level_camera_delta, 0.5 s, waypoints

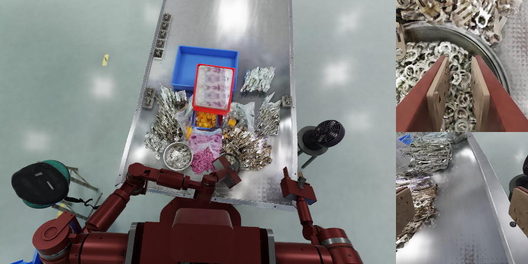R 440 1085 230, 6 41 91, 92 32 -21, 74. L 174 1133 263, 48 80 35, 54 4 -84, 15. Camera 1167, -1 93 37, 100 1 0

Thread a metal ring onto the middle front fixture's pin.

R501497501 L500505500499500500501
